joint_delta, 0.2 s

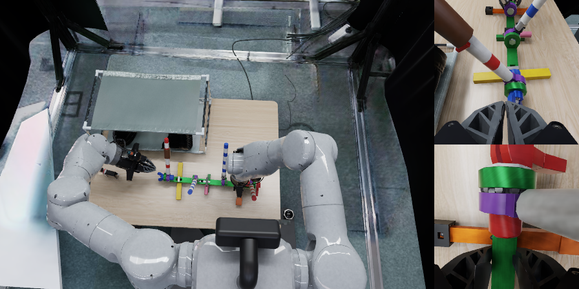R joints 6 -95 -61 -87 -85 -29 -8, 335 -9 28, 0 0 -100, -100 2 0, 22. L joints 18 -28 27 -57 -51 -36 -66, 361 329 99, -4 -71 -70, -100 5 1, 0. Camera -23 53 1304, 38 2 -92, 5 -100 0

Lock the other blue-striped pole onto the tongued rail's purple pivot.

R500500498500495502498516
